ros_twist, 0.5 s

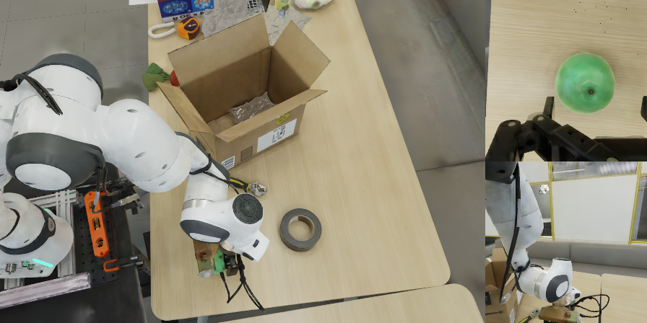R 454 -119 96, -20 0 -98, 0 100 0, 84. Camera 439 -392 1206, 11 44 -89, 97 -23 1

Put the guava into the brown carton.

twist: {linear: {x: -0.019, y: -0.006, z: -0.079}, angular: {x: 0.00, y: 0.00, z: 0.00}}
gripper: {position: 0.084}
